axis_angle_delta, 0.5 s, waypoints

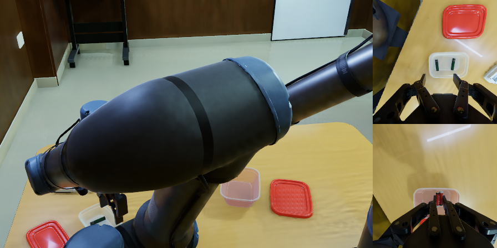R 381 -57 76, 1 0 -100, 96 -28 1, 19. L 269 293 65, 0 0 -100, 86 51 0, 74. Camera -482 200 775, 85 -12 -51, -14 -99 0

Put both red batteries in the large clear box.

right position: -1.4 -2.9 -1.7; rotation: 0.34 0.05 -0.94 0.9; gripper: 0.0
left position: 0.0 0.0 0.0; gripper: 7.5
